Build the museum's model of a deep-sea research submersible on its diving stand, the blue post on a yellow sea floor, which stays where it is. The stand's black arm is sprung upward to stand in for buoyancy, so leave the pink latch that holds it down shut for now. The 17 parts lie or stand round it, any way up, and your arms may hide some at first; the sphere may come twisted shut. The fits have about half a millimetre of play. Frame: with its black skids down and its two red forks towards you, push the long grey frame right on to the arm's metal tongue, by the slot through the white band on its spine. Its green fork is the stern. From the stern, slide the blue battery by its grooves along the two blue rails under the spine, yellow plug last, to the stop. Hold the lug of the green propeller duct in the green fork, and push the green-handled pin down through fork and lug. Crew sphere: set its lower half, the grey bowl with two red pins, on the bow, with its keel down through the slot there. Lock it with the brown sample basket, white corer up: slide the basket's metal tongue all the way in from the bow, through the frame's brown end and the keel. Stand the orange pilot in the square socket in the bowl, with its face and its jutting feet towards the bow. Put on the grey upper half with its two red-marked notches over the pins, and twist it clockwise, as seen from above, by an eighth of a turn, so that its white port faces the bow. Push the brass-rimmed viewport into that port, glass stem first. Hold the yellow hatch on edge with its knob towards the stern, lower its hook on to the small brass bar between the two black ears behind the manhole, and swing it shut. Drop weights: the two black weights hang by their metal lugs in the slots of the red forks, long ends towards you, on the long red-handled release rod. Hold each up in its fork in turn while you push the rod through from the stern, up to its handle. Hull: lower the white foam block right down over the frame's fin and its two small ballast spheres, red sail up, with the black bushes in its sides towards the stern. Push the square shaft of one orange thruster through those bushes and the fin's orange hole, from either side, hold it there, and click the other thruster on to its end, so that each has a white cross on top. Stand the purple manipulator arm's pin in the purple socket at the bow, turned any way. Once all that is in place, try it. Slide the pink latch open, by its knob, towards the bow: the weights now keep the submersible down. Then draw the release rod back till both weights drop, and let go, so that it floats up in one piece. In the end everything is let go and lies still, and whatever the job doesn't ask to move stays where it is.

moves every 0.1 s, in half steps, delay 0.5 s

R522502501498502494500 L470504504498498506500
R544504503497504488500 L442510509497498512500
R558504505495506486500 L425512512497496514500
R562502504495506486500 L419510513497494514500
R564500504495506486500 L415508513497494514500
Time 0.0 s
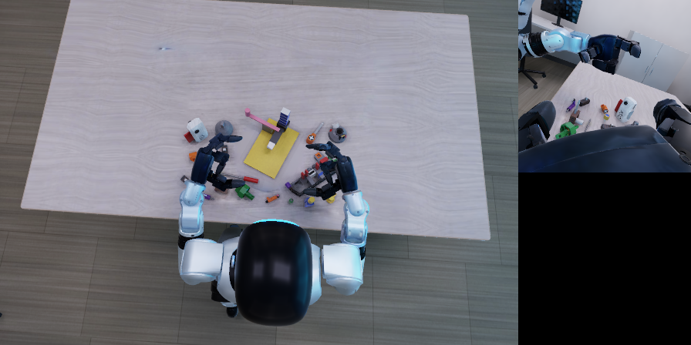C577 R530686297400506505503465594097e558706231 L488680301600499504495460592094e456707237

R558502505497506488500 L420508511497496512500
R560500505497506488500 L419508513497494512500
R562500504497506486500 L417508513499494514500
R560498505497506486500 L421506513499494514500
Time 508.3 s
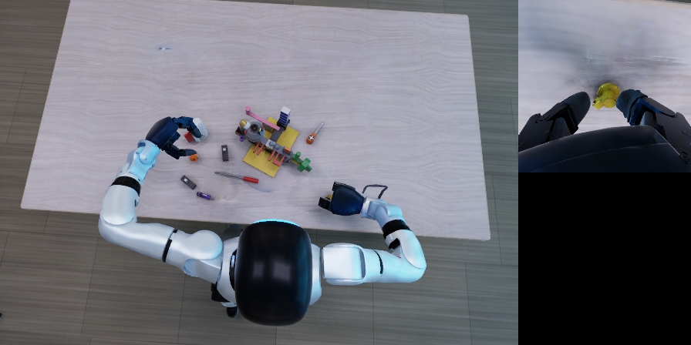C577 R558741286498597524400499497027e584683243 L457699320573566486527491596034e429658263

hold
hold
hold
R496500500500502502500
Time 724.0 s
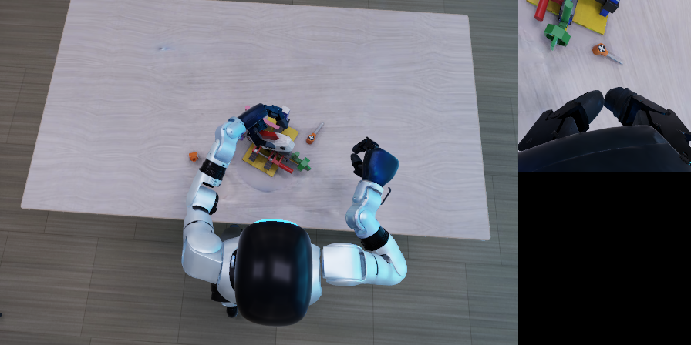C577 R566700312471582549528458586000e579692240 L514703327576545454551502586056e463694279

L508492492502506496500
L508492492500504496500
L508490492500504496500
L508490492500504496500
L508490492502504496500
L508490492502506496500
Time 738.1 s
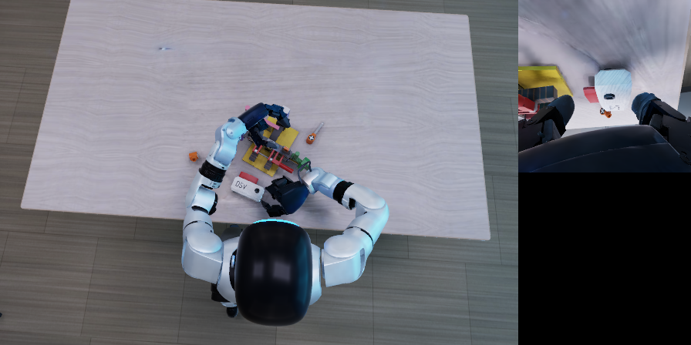C577 R507734288437571532454500411059e567688273 L515698326578544455550500587057e463694279

R484506505502500500500
R488506503
R492500506
R494496508
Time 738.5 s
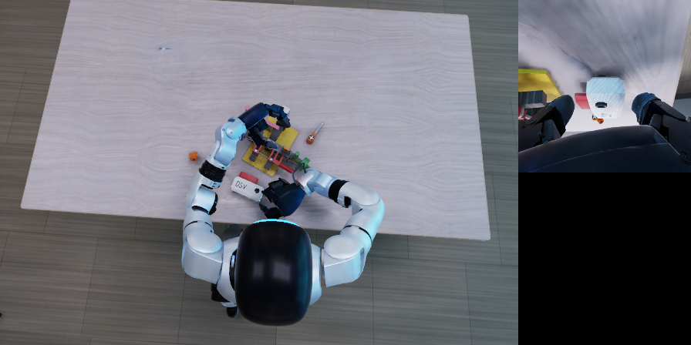C577 R505736288437571531458502409059e565688276 L515698326578544455550500587057e463694279

R492494506
R492494508
R492494506
R492494506
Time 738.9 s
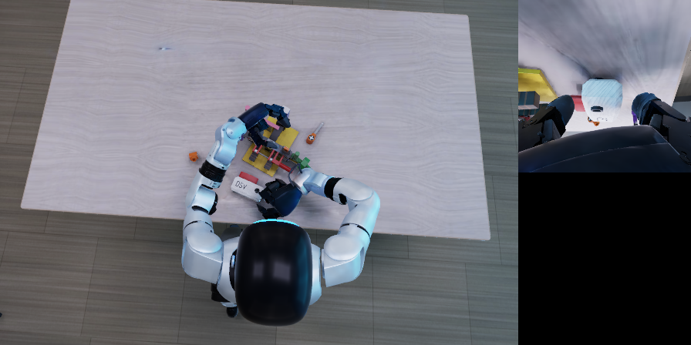C577 R504738288437571531459504409059e562687278 L515698326578544455550500587057e463694279

R494494508
R494494506
R494494506
R494494506
R494494506
R494494506
R494494506
R494494506
R494494506
R496496504
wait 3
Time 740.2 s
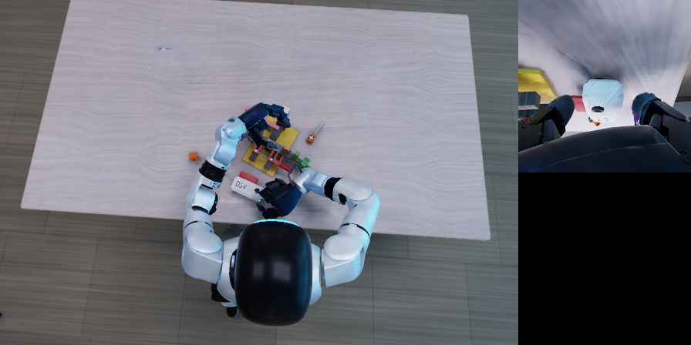C577 R503737288437571531458503409059e562687278 L515698326578544455550500587057e463694279

R492506506
R486512509
R487514511
R494510506
R496510504e483494511
R494510502e479494513
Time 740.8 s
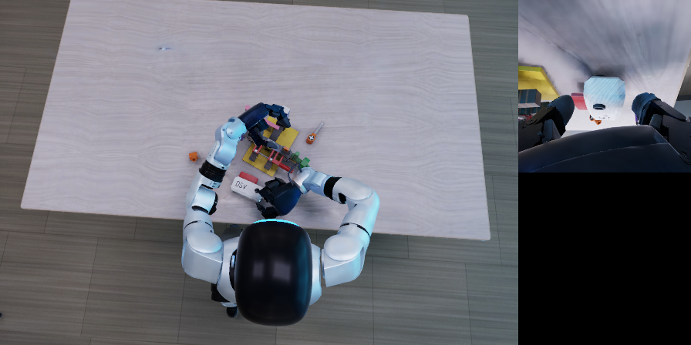C577 R503737288437571532458503409059e561687278 L515698326578544455550500587057e463694279

R494514502
R496516502
R494512504
R498510502
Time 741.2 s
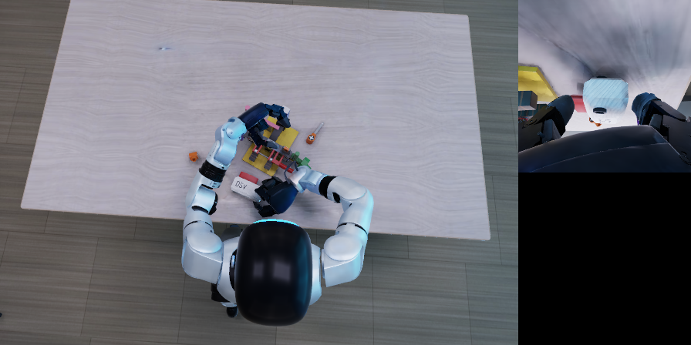C577 R501739290437571532458504409059e558688279 L515698326578544455550500587057e463694279

R500506500
R502504498e494496504
hold
hold
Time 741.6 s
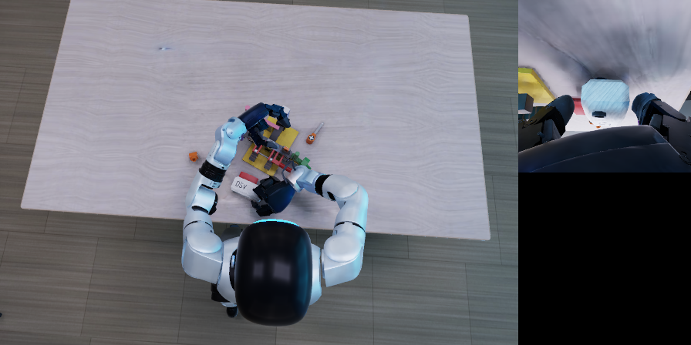C577 R499740291437570532458504409059e555688281 L515698326578544455550500587057e463694279

hold
hold
hold
R500500502500500498460
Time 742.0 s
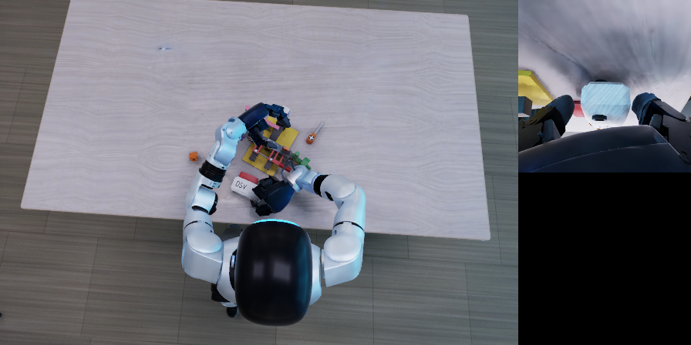C577 R499741291437571532458503409059e554688281 L515698326578544455550500587057e463694279

R500500502500500498460
R500500500500500500460
R500500498500500500460
R502500498500500500460
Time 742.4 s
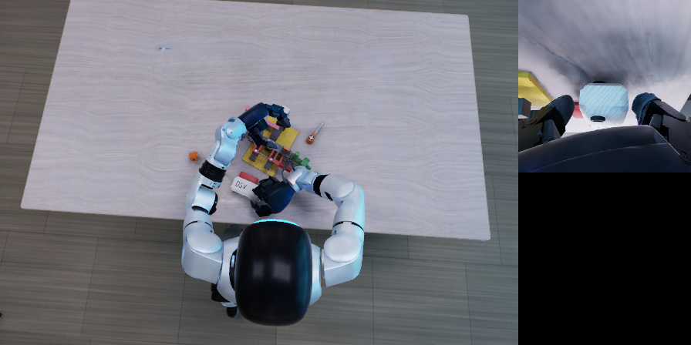C577 R499741290437571532458503409059e554688281 L515698326578544455550500587057e463694279

R502502498500500500460
hold
hold
hold
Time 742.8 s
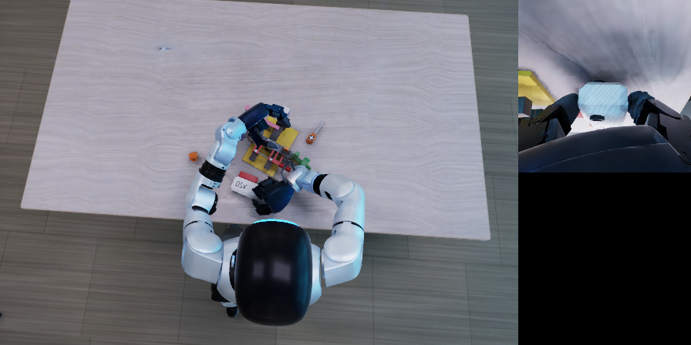C577 R499741291437571532458504409044e553688281 L515698326578544455550500587057e463694279

hold
R502482498 L470500496
R502464498 L442502493
R502448500502500496490 L419500493
R498446500506504494490 L419496491
R500450500506506492490 L425494492
R502456500509508487490 L423496490
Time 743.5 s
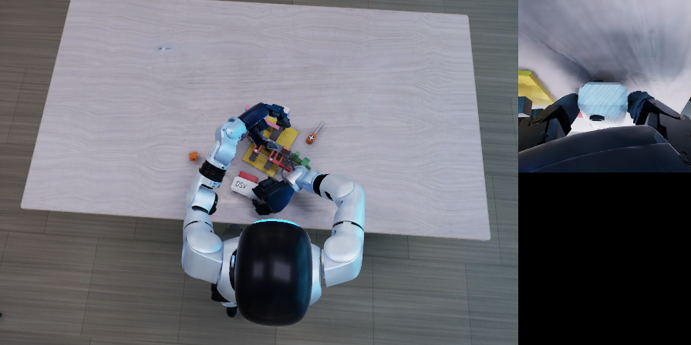C577 R499741291437571533457504410044e555686282 L514698326578544455550500587057e461694278

R506460504513510483490 L421496493
R506464504515512483490 L419500493
R508466504515512483490e509446510 L419498493
R508466506517514481490e504444508 L415500493
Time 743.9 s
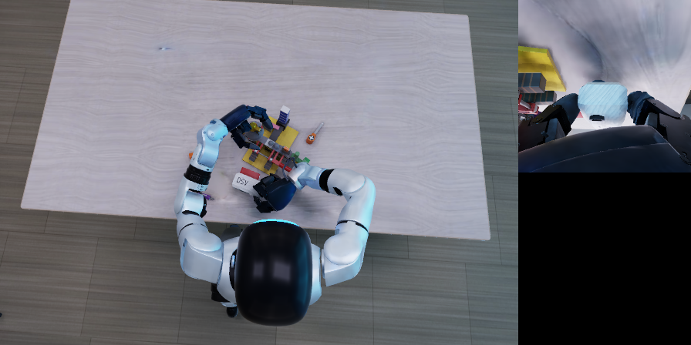C577 R500732292441572537455509411044e559679284 L500699324578544455550501587057e454694275

R510468505517514481490 L419500493
R510470503515514481490 L419500493
R510468505517514481490 L415500491500498500500
R511466509517514481490 L417500493
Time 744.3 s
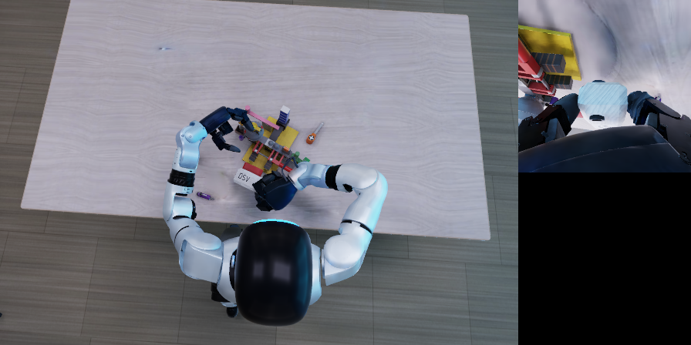C577 R502726294452573548452523416044e562671285 L487699323577544455551500586057e448693272

R511466509517514481490 L415500491
R511464509517514481490 L413502491
R509464510517514483490 L415498493
R511460511521516479490 L446500495
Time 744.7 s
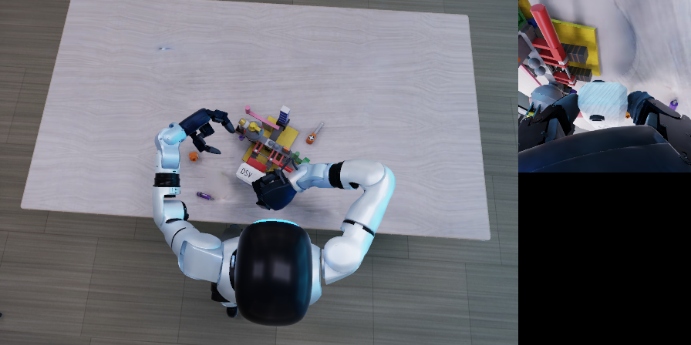C577 R504721296465572560448538423044e563662286 L473699322577544455551500586057e443690270

R513454515525518475490 L472502496
R515452515527518474490 L490502497
R515460513523518479490 L492498498
R511468509517514483490 L494496498
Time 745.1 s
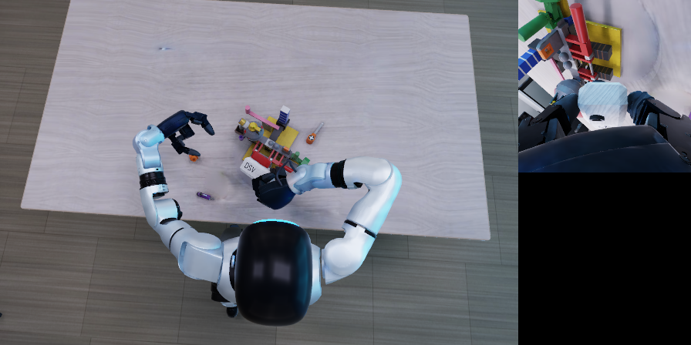C577 R506715298479569569448552432044e563655286 L460699321577544455551500586057e441687270

R504478508511508489490 L494498498
R502480506510506491490 L494498498
R502480508510506491490 L494498498
R502478508512506491490 L494498498
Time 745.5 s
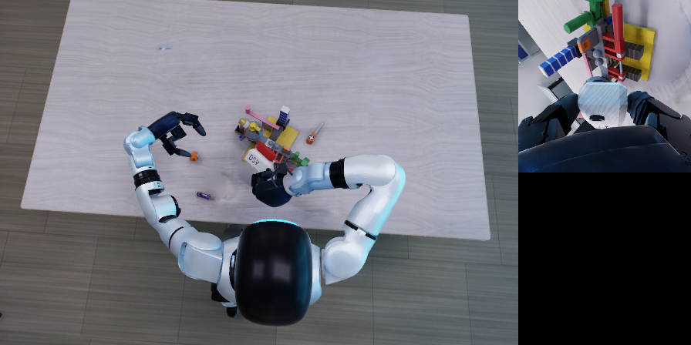C577 R509708300497560580450569447044e561648285 L457700320577544455551500586057e440686272

R502480508512506491490 L494498498
R502480506512506491490 L494498498
R502480506512506491490 L494498498
R500484506508504494490 L494500498
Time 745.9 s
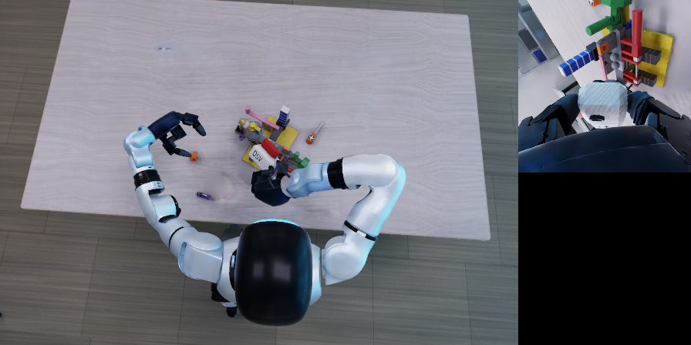C577 R510705301505555583453575453044e559644285 L457699320577544455551500586057e440685272

R498490504 L494500498
R496492504 L494500498
R496492506 L494500498
R496492506 L494500498
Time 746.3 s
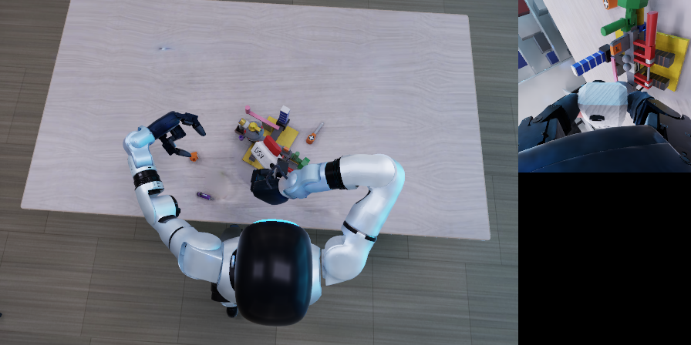C577 R511702302511550586456580459044e558642285 L457699320578544455550500586057e440685271

R496492506
R496492506
R496492506
R496492506
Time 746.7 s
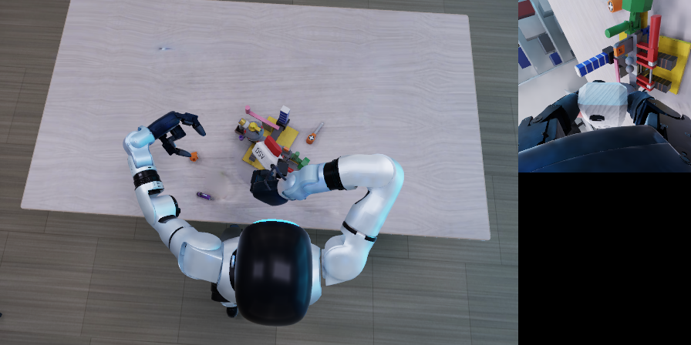C577 R511702301512550586457581459044e557641285 L457699320578544455550500586057e440685271

R496492506
R498494504
hold
hold
hold
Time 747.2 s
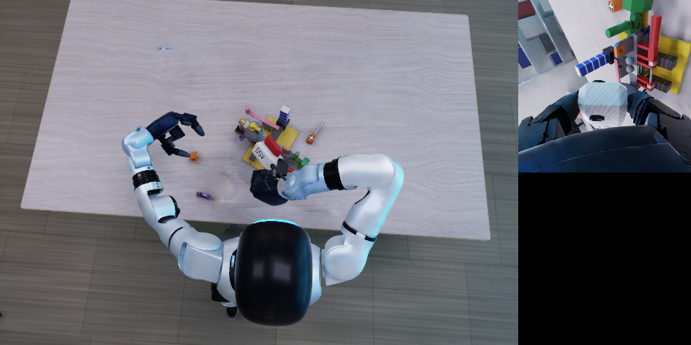C577 R511701302512549586457581460044e557641285 L456699320578544455550500587057e440685271

L519486487503508512500
L538470472505514522500
L560456462508522530496
L570452464510524531500
L549470477507516522500
L547478481505516524494
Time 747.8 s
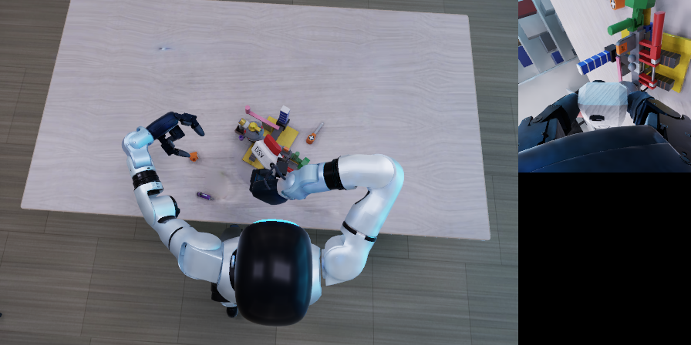C577 R511701302512549587457581460044e557641285 L456699319577545454550501586057e439685270

L551478483506516528495
L563476484508520536492
L565480484508522538493
L564486490506522538491
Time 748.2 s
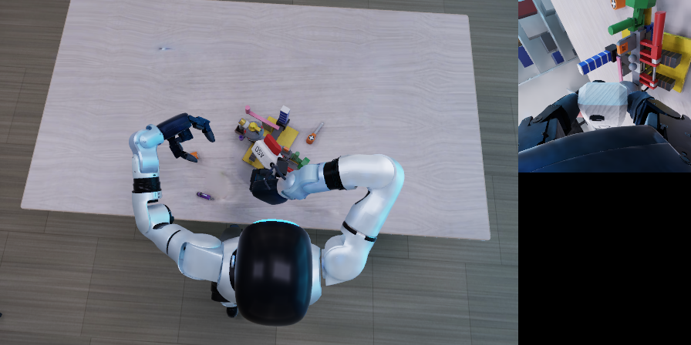C577 R511701302512549587457581460044e557641284 L466692313562559448561506579057e436684267

L562490494506520540493
L564494498506520538492
L564496500506520538494
L564496504506520538492
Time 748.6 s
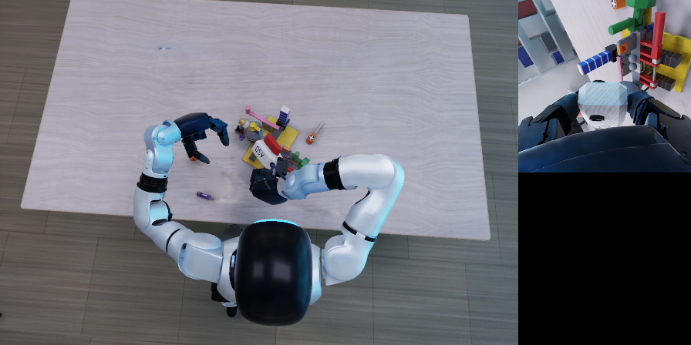C577 R511701302512549587457581460044e557641284 L477687310543570444569514571051e437681271

L562500506506518540493
L563504512506518538492
L563504518508518538495
L564508526508518538500
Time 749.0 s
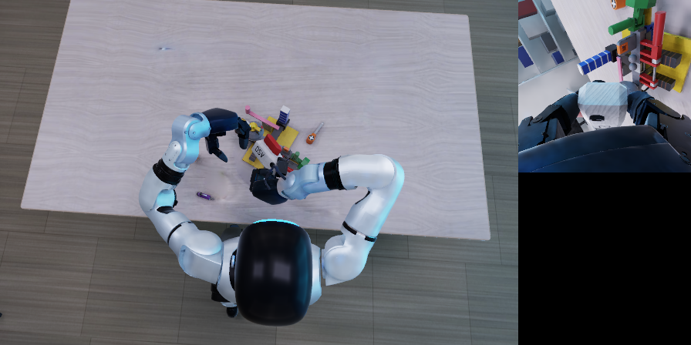C577 R511701302512549587457581460044e557641284 L489684309518580443575527561043e443675280

L558508531510516535500
L540508526507510526500e555466515
L530508526507510522500e549470509
L529510524505510520500
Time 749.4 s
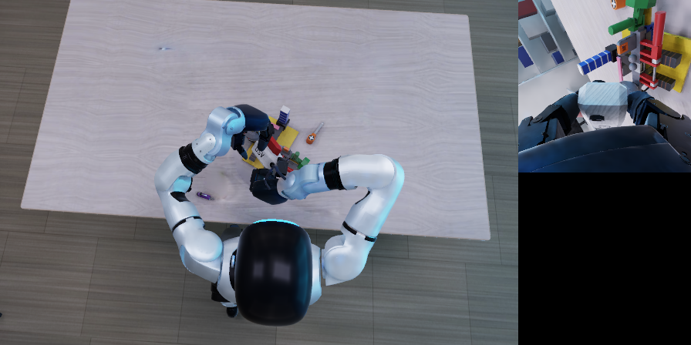C577 R511701302512549587457581460044e557641284 L501683309492583445576541550036e455669289

L533508522505510518500
L527506520507508514500
L517500517507504510500
L511504513506504508500
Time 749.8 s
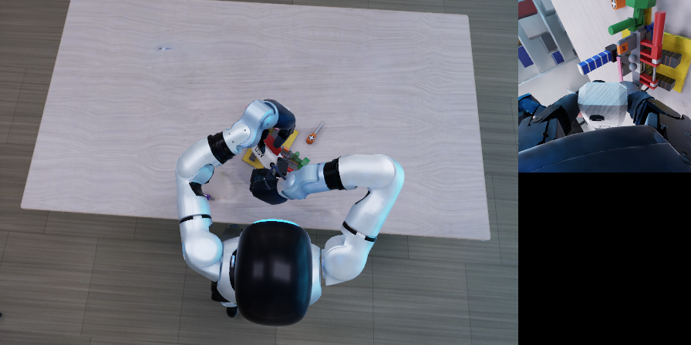C577 R511701302512549587457581460044e557641284 L509684313472582450572552545036e467664293

L509508510506502506500
L510510507508502506500
L510512507508502506500
L510514505506504506500
